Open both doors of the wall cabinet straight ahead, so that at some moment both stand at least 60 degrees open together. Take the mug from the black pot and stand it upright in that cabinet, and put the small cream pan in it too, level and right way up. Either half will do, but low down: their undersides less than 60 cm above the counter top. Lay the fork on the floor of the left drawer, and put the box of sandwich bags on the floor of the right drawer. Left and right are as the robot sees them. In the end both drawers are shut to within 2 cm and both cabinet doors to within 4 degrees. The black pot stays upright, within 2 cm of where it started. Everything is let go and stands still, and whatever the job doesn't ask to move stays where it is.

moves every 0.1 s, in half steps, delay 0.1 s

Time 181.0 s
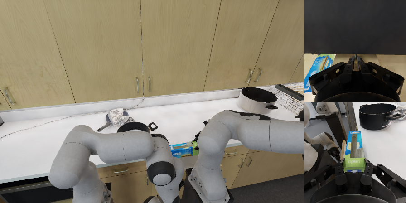C532 R568700431423562483488512599050e641595345 L549751397575496566503600503008e506633355

L516496464494500507492
R485506503498500502490 L516496464494500507492
R471510504 L516496464494500507492
R459518502497498504490 L516496464494500507492
R451528498495496505490 L516496464494500507492
R455536492495496505490 L516496464494500507492
R459540491497498505490e526548530 L516496464494500507492
R463544492e522552521 L516496464494500507492
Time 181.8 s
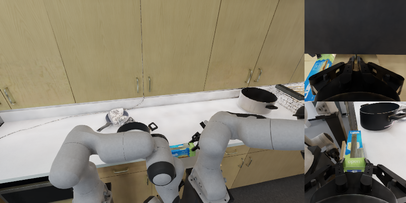C532 R562703430423561481486513598050e644596350 L549751397575496566503600503008e506633355

R465544493499502506490 L516496464494500507492
R467546493501506506490 L516496464494500507492
R466546495501506506490 L516496464494500507492
R470546496503508507490 L516496464494500507492
R473548494503510507490 L516496464494500507492
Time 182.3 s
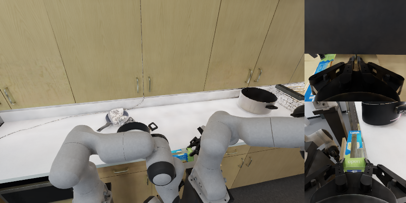C532 R560712426425563481487514598050e646598353 L549751397575496566503600503008e506633355

R481546494503510505490 L516496464494500507492
R487546493504512503490 L516496464494500507492
R495544495504512503490 L516496464494500507492
R501544494504512501490 L516496464494500507492
R511546498504512501490 L516496464494500507492
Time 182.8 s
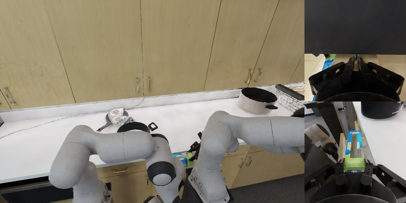C532 R560719423426566487493511599050e646600352 L549751397575496566503600503008e506633355

R518548500504512501490e499548467 L516496464494500507492
R523548505504514501490 L516496464494500507492
R525548509504516501490 L516496464494500507492
R526546514506518501490 L516496464494500507492
R523544517505520503490 L516496464494500507492
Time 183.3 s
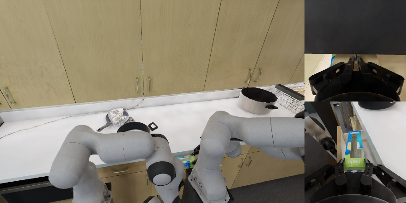C532 R566725422428569494500509600050e645601349 L549751397575496566503600503008e506633355

R524542521503524505490 L516496464494500507492
R524540523501530506490 L516496464494500507492
R525536528498532508490 L516496464494500507492
R524532530496536509490 L516496464494500507492
R524530532494536509490 L516496464494500507492
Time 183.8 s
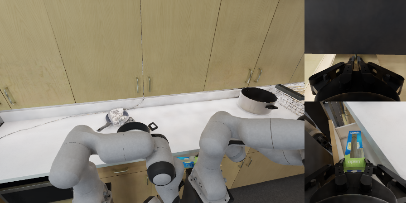C532 R575730424430572504515509598050e643602344 L549751397575496566503600503008e506633355

R524528534494536507490 L516496464494500507492
R519528535492538509490 L516496464494500507492
R515528534492540511490 L516496464494500507492
R508528532493542513490 L516496464494500507492
R504528531493544513490 L516496464494500507492
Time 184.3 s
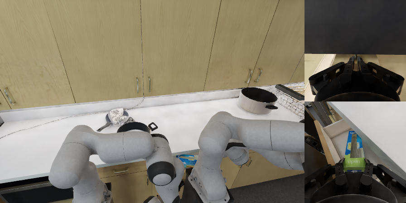C532 R583732427434574516537513592050e641603341 L549751397575496566503600503008e506633355

R489532532497540516490 L516496464494500507492
R479536532501532516490 L516496464494500507492
R471540531503524517490 L516496464494500507492
R471536529503516515490 L516496464494500507492
R472536527503512513490 L516496464494500507492
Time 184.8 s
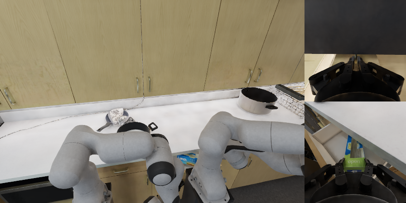C532 R585734431436572527553516583050e641606339 L549751397575496566503600503008e506633355

R473536523504510511490 L516496464494500507492
R471538520504508511490 L516496464494500507492
R470540518502508511490 L516496464494500507492
R470542518502506511490 L516496464494500507492
R472538519502506509490 L516496464494500507492
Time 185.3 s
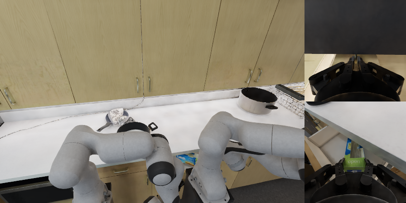C532 R583736433435570531557516581050e641611338 L549751397575496566503600503008e506633355

R474534517503504507490 L516496464494500507492
R475530513501502506490 L516496464494500507492
R477528512501500506490 L516496464494500507492
R478526510501500506518 L516496464494500507492
R478526510499500506518 L516496464494500507492
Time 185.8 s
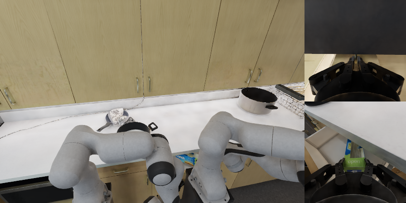C532 R582738433435569533558516580050e642614338 L549751397575496566503600503008e506633355

R478524510501500506518 L516496464494500507492
R479518510501500506512 L516496464494500507492
R486510509 L516496464494500507492
R493506505 L516496464494500507492
L516496464494500507492
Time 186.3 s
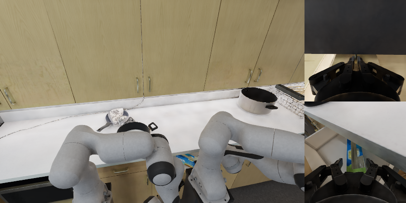C532 R579741435434567534558517580067e642619338 L549751397575496566503600503008e506633355

R504498493 L516496464494500507492
R506496491 L516496464494500507492
R506496491 L516496464494500507492
R506494493 L516496464494500507492
R506494493 L516496464494500507492
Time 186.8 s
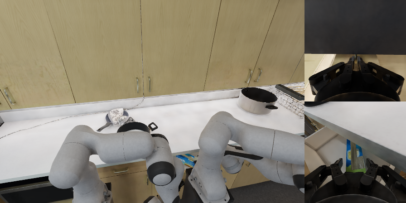C532 R579741435433566534558518580067e642621338 L549751397575496566503600503008e506633355

R506494493 L516496464494500507492
R506494493 L516496464494500507492
R505494495 L516496464494500507492
R505494495 L516496464494500507492
R503494496 L516496464494500507492
R498492498 L516496464494500507492
R496492499 L516496464494500507492
R496494501 L516496464494500507492
